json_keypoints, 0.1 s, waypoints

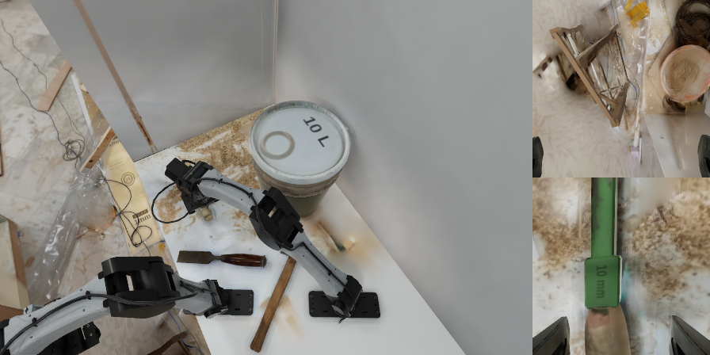R 306 260 29, 20 12 -97, 50 -87 -1, 62. L -122 489 140, 12 4 -99, 51 -86 2, 98. Camera -156 42 982, 51 1 -86, 2 -100 0
{"right": {"points": [282.7, 245.6, 145.9, 285.7, 295.9, 29.5, 326.9, 224.6, 28.9]}, "left": {"points": [-135.6, 483.6, 259.0, -91.5, 438.3, 141.2, -152.0, 539.6, 138.7]}}

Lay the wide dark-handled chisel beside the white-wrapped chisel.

{"right": {"points": [253.6, 220.7, 202.8, 244.7, 270.9, 86.6, 300.1, 210.0, 85.2]}, "left": {"points": [-134.3, 481.4, 261.0, -89.9, 437.5, 142.8, -151.2, 538.5, 141.3]}}
